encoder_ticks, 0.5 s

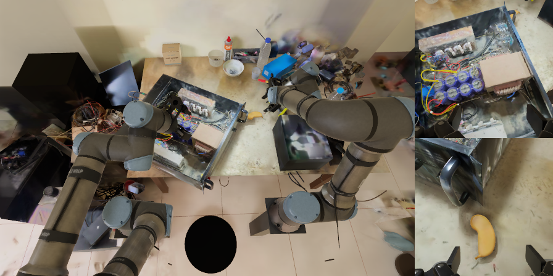R joints -86 -112 -108 -47 120 -84, 570 -315 98, 2 50 -86, 100 -4 0, 87. L joints -99 -54 -128 -64 78 32, 308 109 317, 37 -27 -89, -68 -73 -7, 87. Camera -143 5 1075, 47 0 -88, -2 -100 -1
1064,776,819,1511,3414,1091,87,925,1438,596,1318,2935,2417,87

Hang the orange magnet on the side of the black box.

1092,728,780,1613,3406,1123,68,925,1438,596,1318,2935,2417,88
